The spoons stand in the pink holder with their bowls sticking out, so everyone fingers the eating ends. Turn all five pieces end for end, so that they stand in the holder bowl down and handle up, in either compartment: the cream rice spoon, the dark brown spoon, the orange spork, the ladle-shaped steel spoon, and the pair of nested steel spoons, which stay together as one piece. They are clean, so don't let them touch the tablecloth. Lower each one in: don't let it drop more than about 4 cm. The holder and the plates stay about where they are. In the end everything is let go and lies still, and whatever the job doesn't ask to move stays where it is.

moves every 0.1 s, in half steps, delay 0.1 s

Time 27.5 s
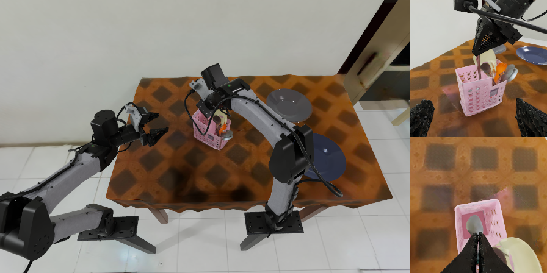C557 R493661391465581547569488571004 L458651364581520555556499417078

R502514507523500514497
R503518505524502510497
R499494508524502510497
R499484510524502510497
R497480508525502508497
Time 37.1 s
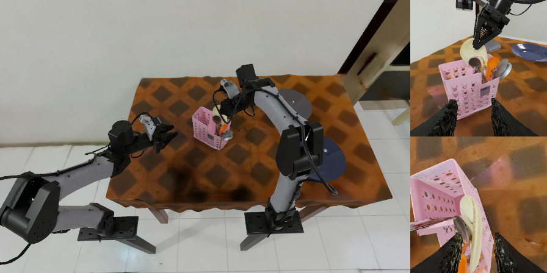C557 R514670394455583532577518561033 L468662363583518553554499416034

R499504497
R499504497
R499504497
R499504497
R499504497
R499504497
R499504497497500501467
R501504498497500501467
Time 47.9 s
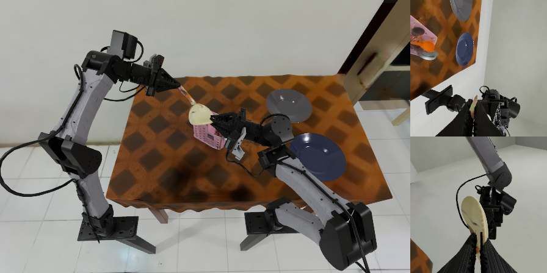C557 R497619344404479519525406522007 L475619378590542506542410510004

L501510504505502504497
L501510503505502504498
L501510503505502504498
L501510503505502504498
L501510504505502504498
L501510503505502504498
L501510503505502504498
R501498498500500500528 L501510503505502504498
R501498498500500500528 L501510503505502504498
R501498498500500500520 L501510504
L501506504
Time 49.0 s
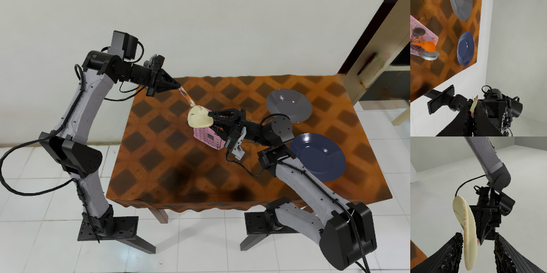C557 R497618344404479519525406522033 L475620378590543506542410508004

L501504504
L501504504
L501502504
R520506498497504503500 L501504504
R537508496494510504500 L501502504
R567518489492516506500 L501502504
R587526485489522507500 L501502504
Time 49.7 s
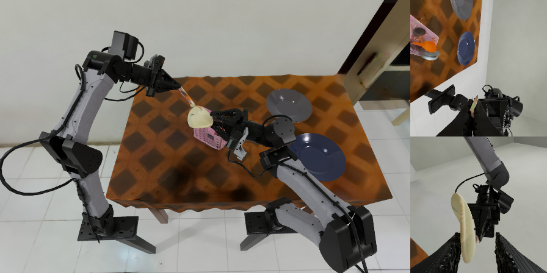C557 R500618344405478522527406522034 L475620378590543505542410508003

R573538514463524504500 L504504518522500505498
R548556541434518503500 L511504529539500509498
R532574563414514505500 L522506537557506513498
R534584576405518506500 L528510543569510514498
R536580569408520510500 L531510546577516515498
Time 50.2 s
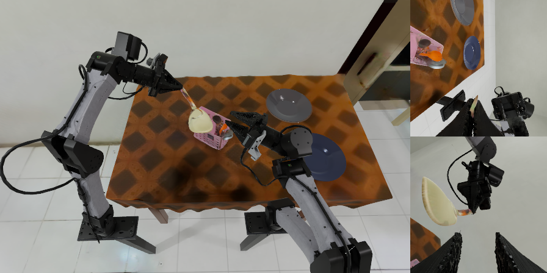C557 R513621348412480542536414535034 L477623379588546509547412492004

R537578561412520511500 L533516553583518517498
R539580549413520513500 L537510554589518517498
R539582542415520516500 L539502555591518518498
R540582532416520518500 L539492553596518517498
R540580526416520518500 L539482555598518516498
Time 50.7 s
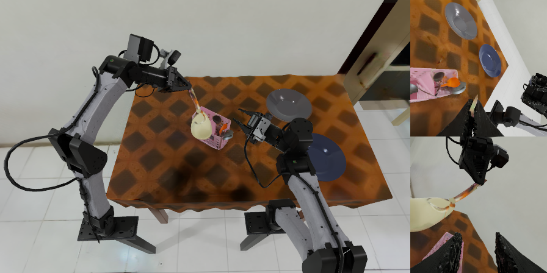C557 R521630358420497560550440563034 L484627384585550518551433447004

R542578520418520519500 L539480555596516517498
R540576513421520522500 L539476553596516517498
R537574504425520522500 L538476551590514515498
R532570498430518521500 L537474548584512513498
R527558496441516518500 L530474544572508511498
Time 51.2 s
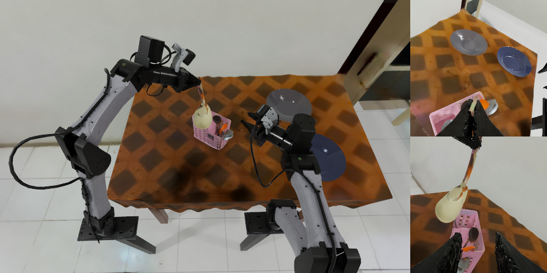C557 R530641362429516569565477572034 L492627389583548529545476414004

R521550494450512517500 L527474539563504508498
R513542494462508513500 L521476532547500505498
R509532492472504510500 L516476528535498501498
R497514489485496508500 L508472521523498495498
R489504484496490505500 L505466516515496492498
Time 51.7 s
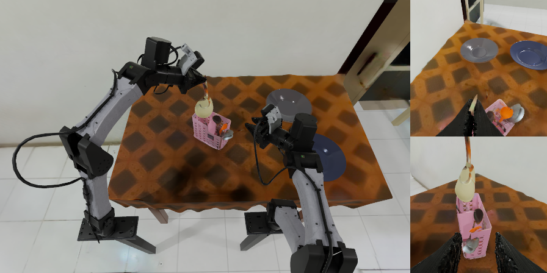C557 R534647363434527570573498569034 L496626392582545536538504408004

R486500485499490504500 L504466514511496491498
R486500485499490504500 L504466514509494490498
R488502485499490504500 L504466514509494490498
R488502485499490504500 L503466516509494490498
R488502485499490504500 L503466516509494490498
R488502485499490504500 L504466514509494490498
R487502487499490504500 L504466514509494490498
R487502487497490503500 L502466513509494490498
R487502487497490503500 L502466513509494490498
R487502487497490503500 L504466514509494490498
R487502487497490503500 L502466513509494490498
R487502487497490503500 L502464513509494490498
R487502487499490504500 L504466514509494490498
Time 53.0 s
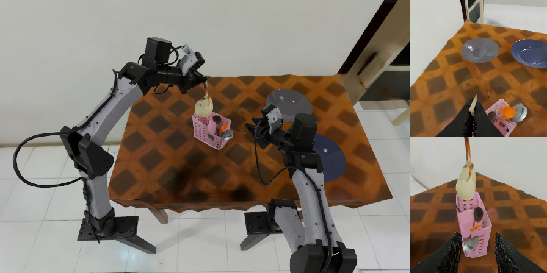C557 R534647362434527570573499569034 L496627392582545536538506408004

R490502491499492504500 L502466513509494490498
R494502494 L502464513509494490498
R496502494 L502466513509494490498
R497504497 L504466514509494490498
R499504497 L504466514509494490498
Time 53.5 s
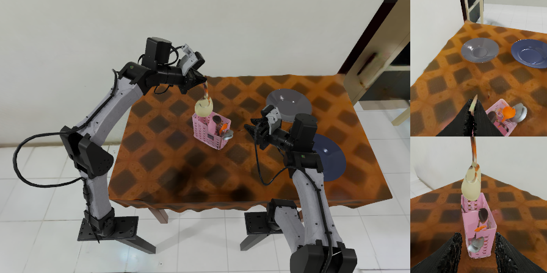C557 R533647361432526568570500571034 L496627392582545536538506408004

R499504497 L502466513509494490498
R499504497 L502464513509494490498
R499504497 L504466514509494490498
R499504497 L504466514509494490498
R499504497 L502464513510494489498
R501504498 L502466513508494490498
R501504498 L504466514508494490498
R501504498 L502466513508494490498
R501504498 L502466513509494490498
R500504500 L502466513509494490498
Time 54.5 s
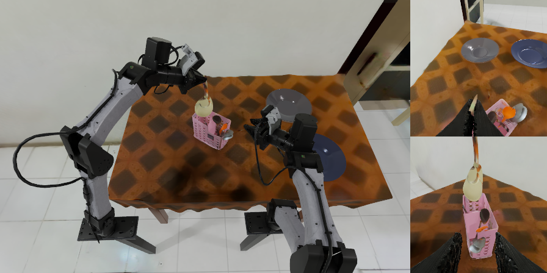C557 R533647361431526567570500572034 L496627392582545536538506408004

R500504500 L499444516516488484498
R500504500 L493424521522482478498
R500504500 L491434520520478479498
R500504500 L487440513516476478498
R500504500 L485436501516474478498
R500504500 L482430496516472476498
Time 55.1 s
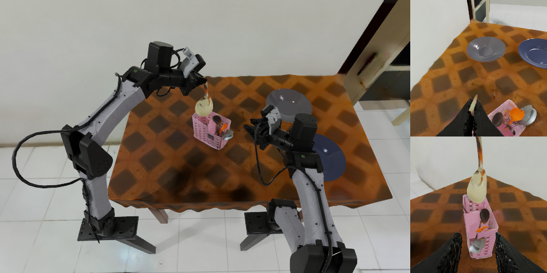C557 R533647361431526567570500572034 L496631395579545541542508410004

R500504500 L484436497518474477498
R500504500 L485446501518478477498
R500504500 L487466506516482478498
R500504500 L491480508516486478498
R500504500 L494490506516488478498
